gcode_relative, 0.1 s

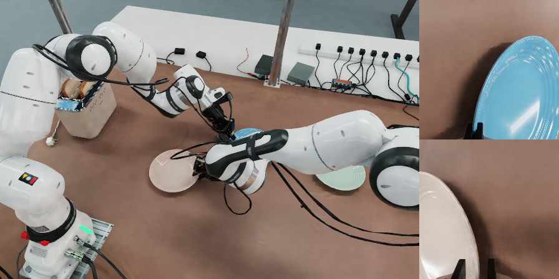R 328 192 26, 1 63 -78, 0 -78 -63, 24. L 544 110 27, -18 -65 -73, -20 -71 68, 6. Camera -185 -17 894, 61 19 -77, 28 -96 -1

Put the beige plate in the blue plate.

T2 G91 G1 X-0.3 Y-0.3 Z-0.5 A0.0 B0.0 C0.0 S0.0
